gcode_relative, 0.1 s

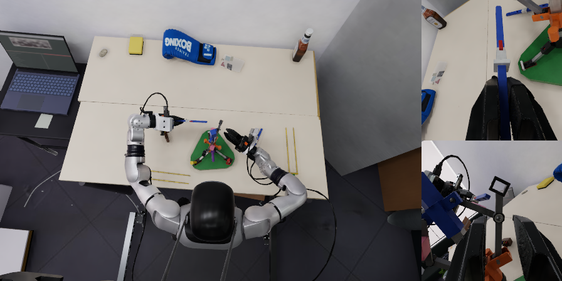R 341 -44 188, 51 83 22, 77 -34 -54, 24. L 371 142 208, 29 -83 -47, -85 -1 -52, 7. Camera -13 14 1079, 33 1 -94, 6 -100 1

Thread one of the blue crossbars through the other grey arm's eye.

T1 G91 G1 X0.0 Y0.0 Z0.0 A0.0 B0.0 C0.0 S23.5
T2 G91 G1 X-0.2 Y0.5 Z0.3 A0.0 B0.1 C0.2 S0.0
